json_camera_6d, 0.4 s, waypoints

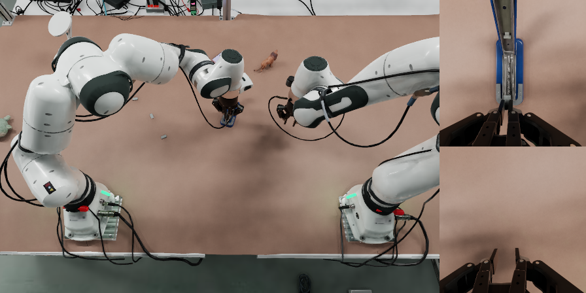R 285 -98 1191, 0 42 91, 95 27 -13, 32. L 31 -131 1250, -2 47 88, 95 29 -13, 10. Camera 1137, -1 -42 -91
{"right": {"position": [0.285, -0.098, 1.191], "rotation": [0.298, -0.868, 0.397, 0.955, 0.268, -0.128], "gripper": 0.032}, "left": {"position": [0.031, -0.131, 1.250], "rotation": [0.316, -0.835, 0.450, 0.949, 0.288, -0.131], "gripper": 0.010}}

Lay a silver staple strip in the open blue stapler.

{"right": {"position": [0.285, -0.098, 1.191], "rotation": [0.297, -0.869, 0.396, 0.955, 0.269, -0.127], "gripper": 0.032}, "left": {"position": [0.034, -0.130, 1.255], "rotation": [0.318, -0.838, 0.444, 0.948, 0.285, -0.140], "gripper": 0.000}}
